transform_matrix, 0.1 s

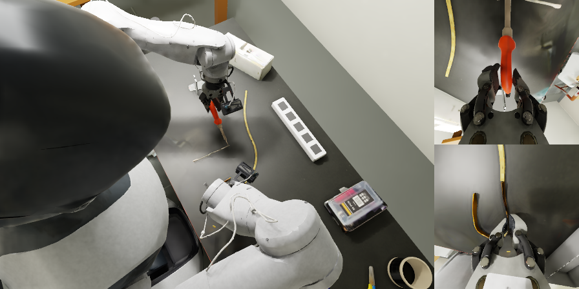R 311 -59 14, 26 10 -96, 36 -93 0, 3. L 401 260 96, -16 -15 -98, -99 1 16, 24. Camera 161 -199 970, 19 34 -92, 87 -50 0
right matrix: 0.895 0.364 0.258 0.311 0.349 -0.931 0.102 -0.059 0.277 -0.002 -0.961 0.014; gripper: 0.003
left matrix: 0.010 -0.988 -0.156 0.401 -0.988 0.014 -0.151 0.260 0.151 0.156 -0.976 0.096; gripper: 0.024

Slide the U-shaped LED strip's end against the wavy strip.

right matrix: 0.895 0.364 0.257 0.311 0.349 -0.931 0.103 -0.059 0.277 -0.002 -0.961 0.014; gripper: 0.000
left matrix: -0.084 -0.981 -0.173 0.420 -0.986 0.107 -0.128 0.232 0.144 0.159 -0.977 0.099; gripper: 0.000
